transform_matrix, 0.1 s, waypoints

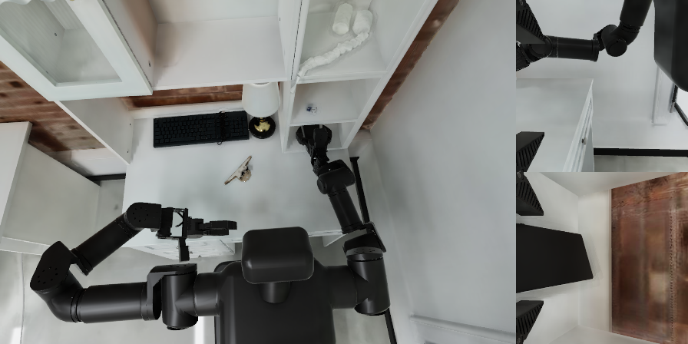R 672 -246 40, 91 1 -41, 1 -100 0, 98. L 209 110 163, 0 -93 -37, 1 37 -93, 100. Camera 15 25 1199, 37 -1 -93, -7 -100 -2
right matrix: 0.409 0.006 0.912 0.672 -0.001 -1.000 0.007 -0.246 0.912 -0.004 -0.409 0.040; gripper: 0.098
left matrix: -1.000 0.007 -0.001 0.209 0.003 0.375 -0.927 0.110 -0.006 -0.927 -0.375 0.163; gripper: 0.100

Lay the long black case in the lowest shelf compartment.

right matrix: 0.409 0.012 0.912 0.653 0.005 -1.000 0.011 -0.245 0.913 0.000 -0.409 0.051
left matrix: -1.000 -0.001 0.000 0.209 0.000 0.380 -0.925 0.109 0.001 -0.925 -0.380 0.164
